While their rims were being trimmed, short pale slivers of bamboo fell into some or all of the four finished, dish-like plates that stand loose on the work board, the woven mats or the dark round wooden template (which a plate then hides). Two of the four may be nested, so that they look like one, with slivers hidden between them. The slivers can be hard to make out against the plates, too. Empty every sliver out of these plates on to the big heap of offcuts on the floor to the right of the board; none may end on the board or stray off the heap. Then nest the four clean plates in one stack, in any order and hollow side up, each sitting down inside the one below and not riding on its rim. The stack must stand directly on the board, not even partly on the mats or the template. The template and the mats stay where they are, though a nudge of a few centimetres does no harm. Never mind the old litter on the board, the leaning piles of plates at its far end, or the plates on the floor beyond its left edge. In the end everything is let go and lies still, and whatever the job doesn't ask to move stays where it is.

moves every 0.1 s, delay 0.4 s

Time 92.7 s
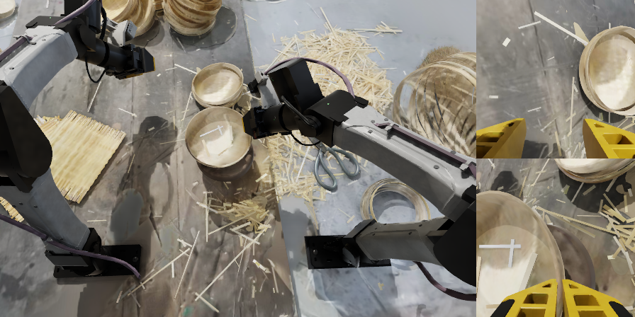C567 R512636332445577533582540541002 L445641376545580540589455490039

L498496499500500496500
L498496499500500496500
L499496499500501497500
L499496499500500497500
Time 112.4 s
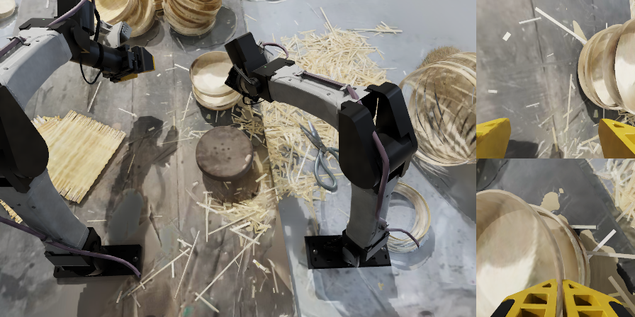C567 R511651376487577562585541468001 L444641375549578539586450492062

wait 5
R501511501
R502520501
R502526500
R503529500
R503526500
R503525500498500498500
R503523500497500498500
R503521500497500498500
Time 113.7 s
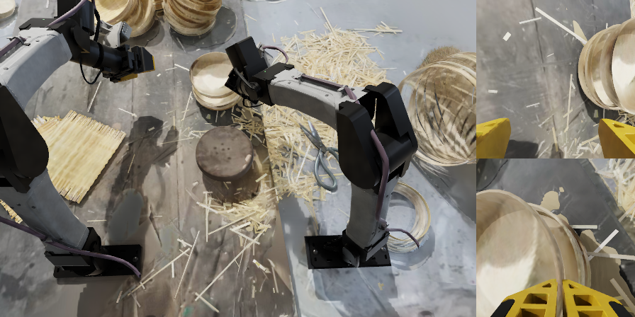C567 R510654376485576564585543468001 L444641375549578539586450492062

R503520500497500498514
R503519500497500497510
R503519500497501497500
R503519500497501498500
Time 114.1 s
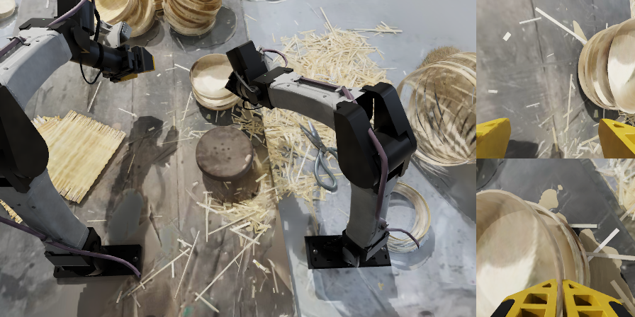C567 R510655376485575564584544469001 L444641375549578539586450492062

R502515501
R501507501
R500502501
R498487505503500502500
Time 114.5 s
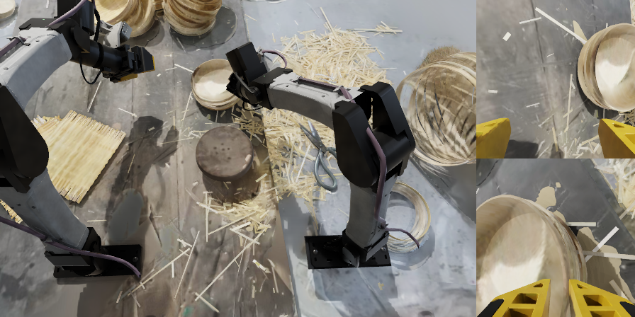C567 R510657376485576563585543468012 L444641375549578539586450492062

R495473508506500504500
R497463507506500503513
R500452505505500503513
R502441503505500503521
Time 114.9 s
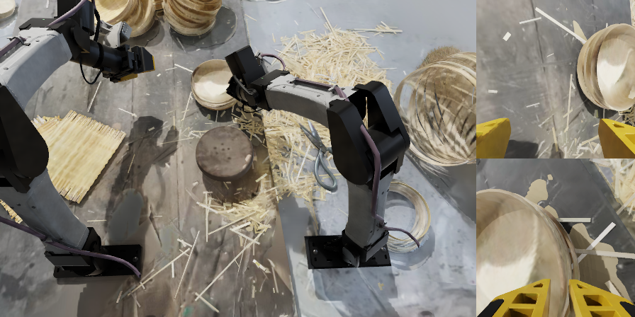C567 R510660375486577562585541468012 L444641375549578539586450492062

R502430503506500504514
R514424495507500504511
R527426486506500504505
R534432482505500503500
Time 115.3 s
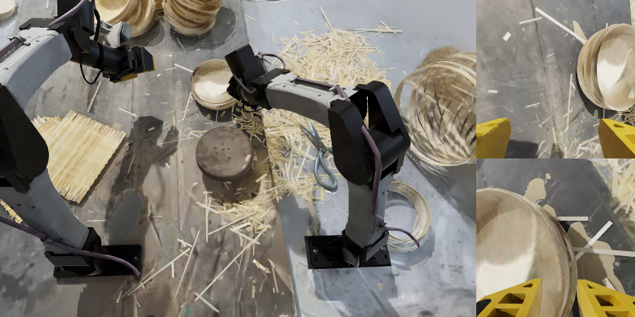C567 R511659374487579561586539467028 L444641375549578539586450492062

R535445478504499502500
R521470485502498500500
R510489490
R503500494499497498500
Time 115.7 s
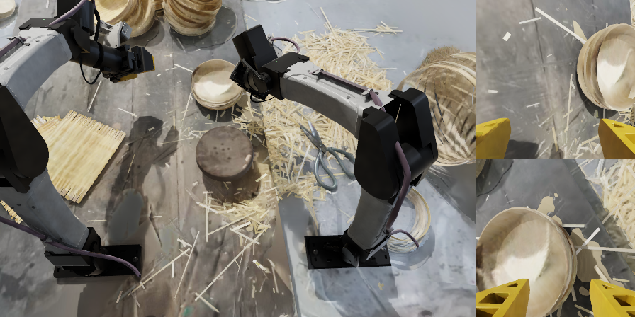C567 R516642372487577562585542467042 L444641375549578539586450492062

R503502495498498498500
R502499497
R502498497
R501498498
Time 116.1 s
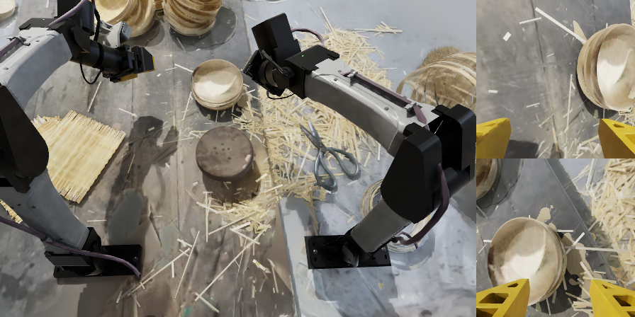C567 R523634368486576564584543467042 L444641375549578539586450492062

R501498498
R501498498
R501498498
R501497499
R501497499
R501496500
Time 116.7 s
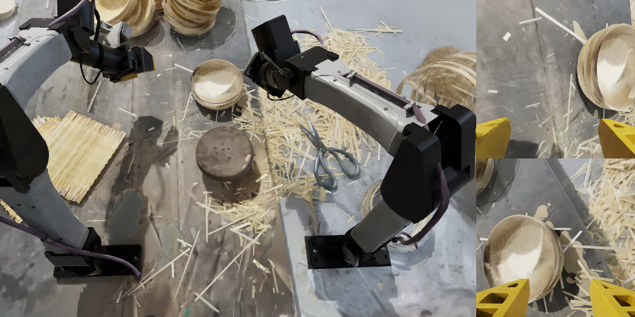C567 R523634368487576563585542467042 L444641375549578539586450492062

R501496500
R501496500
R500496500
R500496500
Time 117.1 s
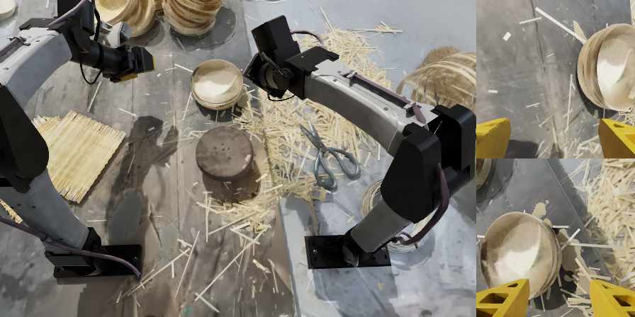C567 R523635367487577562585541468042 L444641375549578539586450492062

R500496500
R500496500
R500496500
R500496500
R500496500
R500496500
R500497500
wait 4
